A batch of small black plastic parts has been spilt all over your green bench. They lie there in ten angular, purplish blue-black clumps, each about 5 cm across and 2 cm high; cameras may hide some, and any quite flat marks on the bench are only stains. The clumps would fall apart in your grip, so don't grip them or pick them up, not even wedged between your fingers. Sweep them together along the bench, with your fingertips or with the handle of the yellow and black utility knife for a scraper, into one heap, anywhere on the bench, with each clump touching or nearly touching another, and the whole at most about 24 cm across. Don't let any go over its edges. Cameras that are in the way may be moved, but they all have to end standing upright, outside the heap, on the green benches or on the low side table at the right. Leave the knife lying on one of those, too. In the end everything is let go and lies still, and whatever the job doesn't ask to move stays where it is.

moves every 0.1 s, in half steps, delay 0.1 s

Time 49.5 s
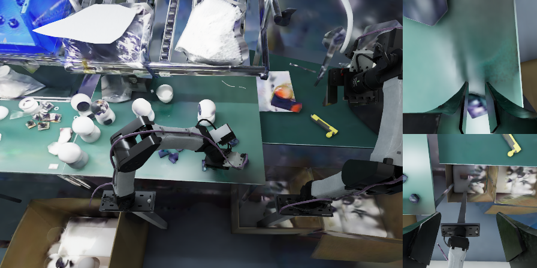C561 R618642360499590544600503495087 L519719336544588485464503407026

L434496492496530505500
L423496504497524508500
L411498510498518513500
L406498511498514516500
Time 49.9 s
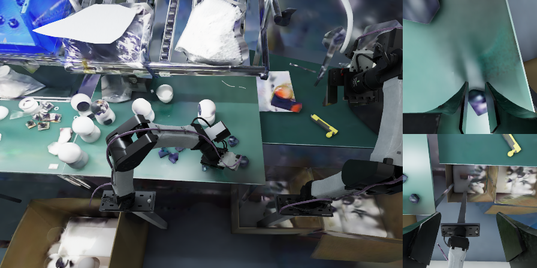C561 R618642360499590544600503495087 L517719337547586480453505412026

L404498507498512516500
L399498506498512516500
L399498503497510518500
L400498504495510516500
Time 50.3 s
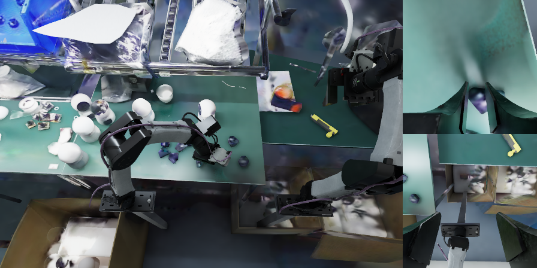C561 R618642360499590544600503495087 L509719343547586479449507414026

L402498503495510516500
L402498503495512516500
L403498501494512518500
L408498500494512518500
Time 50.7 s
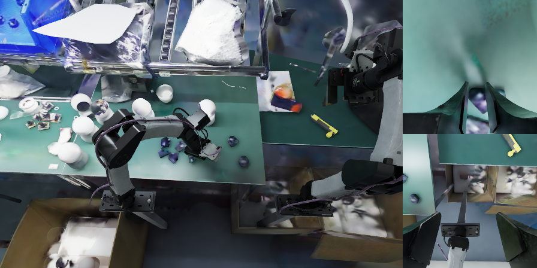C561 R618642360499590544600503495087 L500719348546586478446507416026

L414498497494510518500
L423496494494510518500
L433496493494508518500
L451496482494506518511
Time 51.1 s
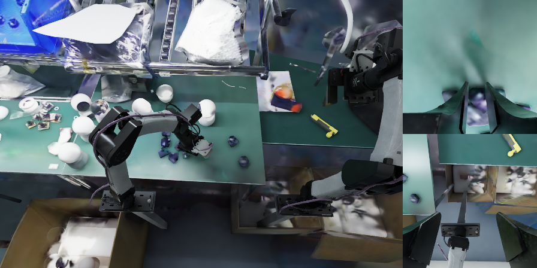C561 R618642360499590544600503495087 L494719352545586477443508418026

L467494471493504517511
L477476471493500517507
L482458470493496517500
L509438481493488517500
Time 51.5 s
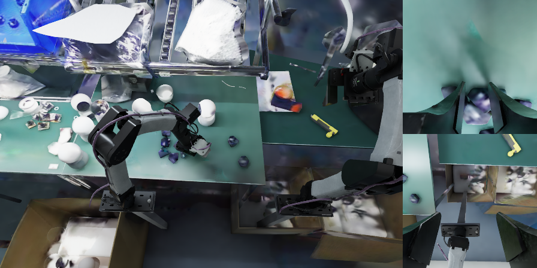C561 R618642360499590544600503495087 L492719352544587476442507419036

L545420493496482512500
L568430498496478509490
L568458495492476511490
L559484491488474516493
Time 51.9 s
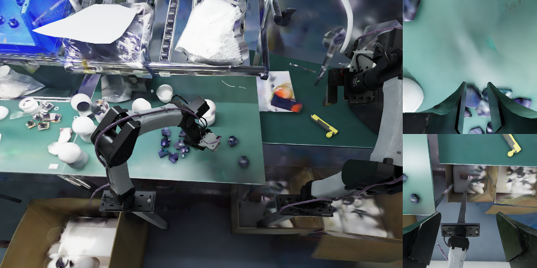C561 R618642360499590544600503495087 L503709355545587480446509416030

L557492492488474516500
L564486497493476513500
L567482499495476511500
L569482501495476511500
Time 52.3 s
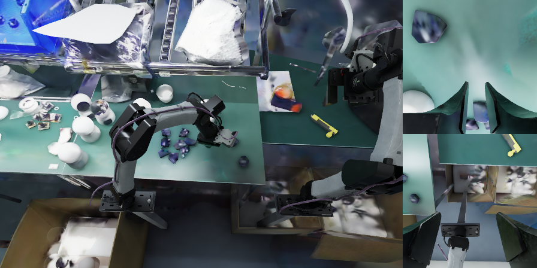C561 R618642360499590544600503495087 L515710358545588482454505411026

L572482500495476511500
L569484501495476511500
L567484497495476511500
L565486495495476514500
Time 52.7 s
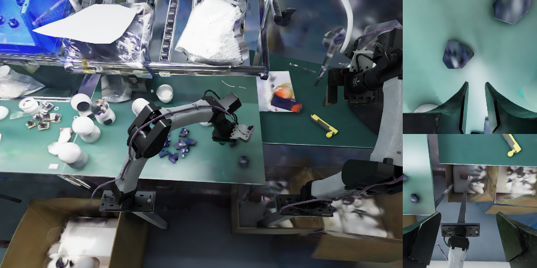C561 R618642360499590544600503495087 L530710361547587486462505408026

L565486495495476514500
L566488494495476514500
L556492491493476513500
L545494488495476514500
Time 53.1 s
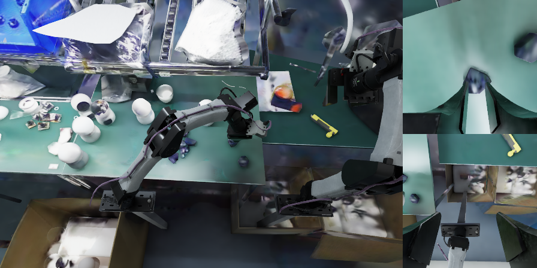C561 R618642360499590544600503495087 L545710365548587490470506405026

L522494484494480515500
L501504481494482515500
L485514479494482515500
L481518481495484514500
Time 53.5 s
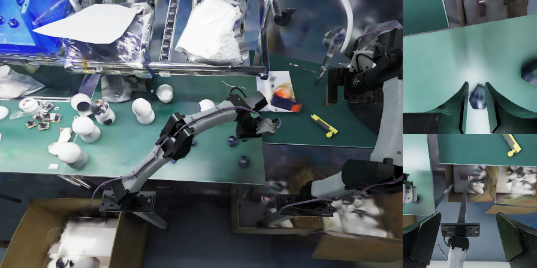C561 R618642360499590544600503495087 L552712366548588493477504403026

L483524483496484512500
L487522483497488510500
L492514487500488507500
L495508489502490504500
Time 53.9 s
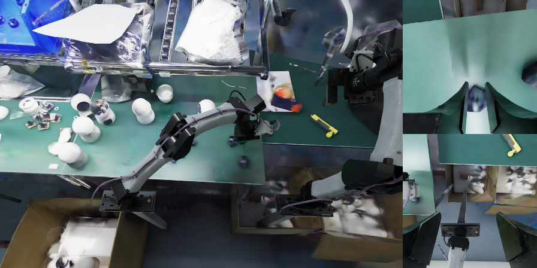C561 R618642360499590544600503495087 L550717366544589493482501402026

L494510488501490506500
L494504488502492504500
L495500489502492504500
L497500488502494504500
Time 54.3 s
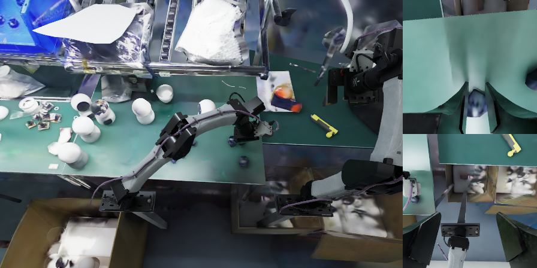C561 R618642360499590544600503495087 L550719366544589494485501401026

L495500489502496504500
L494500488
L492498487501496506500
L492498487501496506500
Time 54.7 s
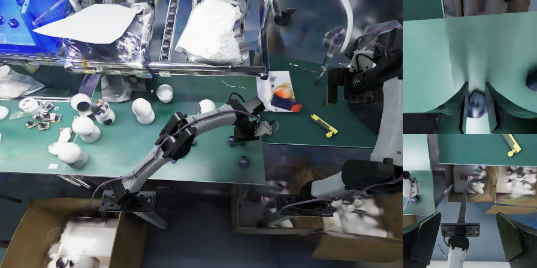C561 R618642360499590544600503495087 L550719366545589495486501401026

L492500487501496506500
L492500487501496506500
L492500487501498506500
L481498491501498506500
L472496494501496506500
L455496497501498506500
L441496497500498507500
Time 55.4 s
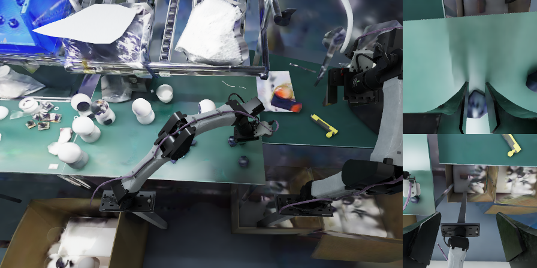C561 R618642360499590544600503495087 L550719366547588495486502401026

L424494496498498506500
L410496499497500508500
L405496498499502509500
L409496496499504509500
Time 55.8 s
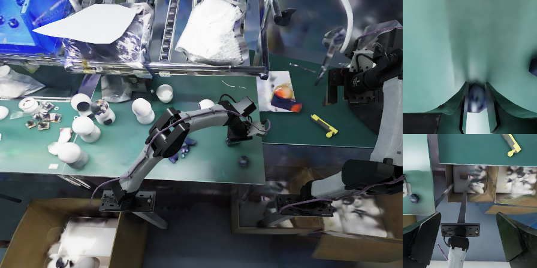C561 R618642360499590544600503495087 L542719367549587496487503401026

L410496494497504510500
L410496494497504510500
L409496493497506510500
L406496493498506513500
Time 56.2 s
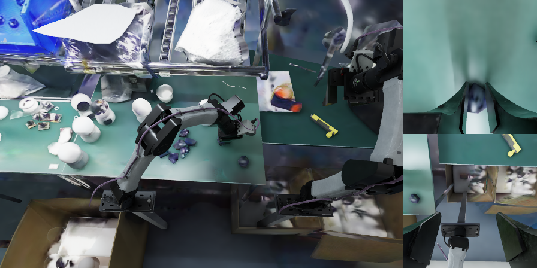C561 R618642360499590544600503495087 L533719368550587495485503401026

L404496492498506513500
L405496491498506513500
L403496491496506512500
L404496492496504512500
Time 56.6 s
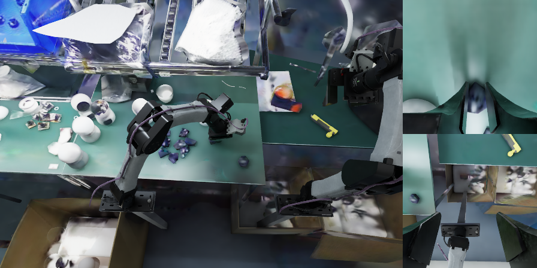C561 R618642360499590544600503495087 L523719369549587494483503402026

L405496491496504512500
L407496489496506512500
L407496489496506512500
L405496488496506512500
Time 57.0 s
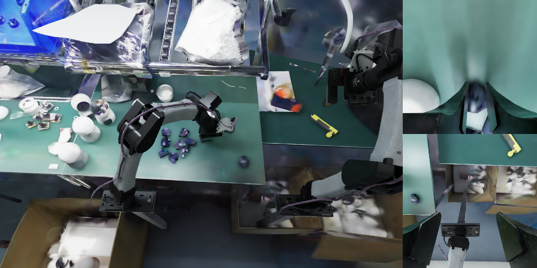C561 R618642360499590544600503495087 L513719371550587494481504402026

L403496487496506512500
L403496487496506512500
L409496486495506514500
L416496483495506514500
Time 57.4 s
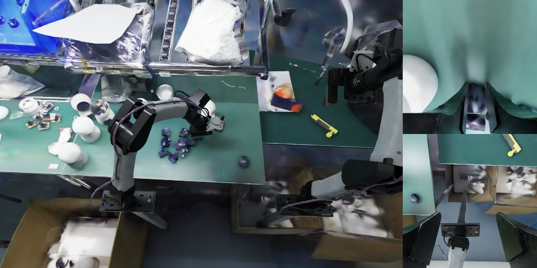C561 R618642360499590544600503495087 L503719374550586494480505402026

L425496480495506514500
L430496477494506515500
L451496472491504516511
L469494468491502516511
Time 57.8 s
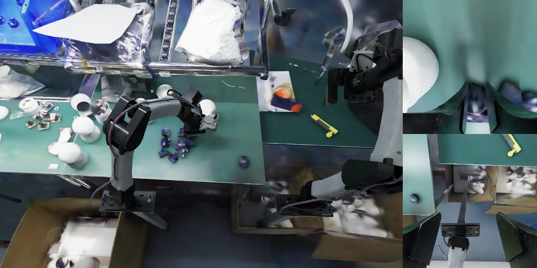C561 R618642360499590544600503495087 L498719376551586494477506403028

L477476464491500516507
L483458458491500516500
L506438447491498516500
L538418441493500513500
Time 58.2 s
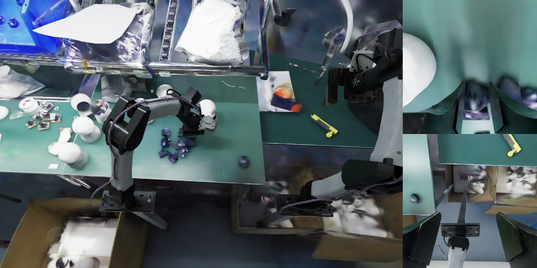C561 R618642360499590544600503495087 L496719374549587492477504403036

L565420438497498508490
L572432438499496504490
L565448441498492506493
L563456444498492506500
